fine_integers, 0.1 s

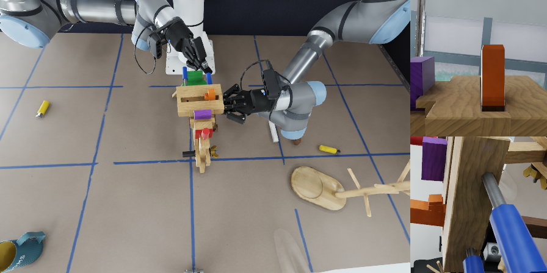R 395 58 295, 74 61 -30, -24 -18 -95, 0. L 504 76 254, 5 -99 -14, -99 -7 9, 15. Camera 807 5 703, -41 7 -91, 6 100 5
39515,5785,29473,-17292,8351,-5898,0,50357,7575,25361,13954,-12041,11156,1467

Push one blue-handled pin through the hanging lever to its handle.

40042,5806,29546,-17261,8360,-5924,0,50362,7582,25366,13963,-12049,11138,42
